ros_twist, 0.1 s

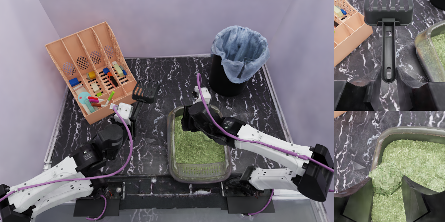R 235 -68 182, 73 33 -60, 21 -94 -26, 47. L 218 150 220, 91 -30 -27, -32 -95 -2, 21. Camera -182 6 952, 51 1 -86, -1 -100 -2

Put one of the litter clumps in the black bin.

right_twist: {linear: {x: 0.172, y: -0.127, z: 0.178}, angular: {x: -0.19, y: -0.29, z: -0.09}}
right_gripper: {position: 0.002}
left_twist: {linear: {x: 0.000, y: 0.000, z: 0.000}, angular: {x: 0.00, y: 0.00, z: 0.00}}
left_gripper: {position: 0.000}
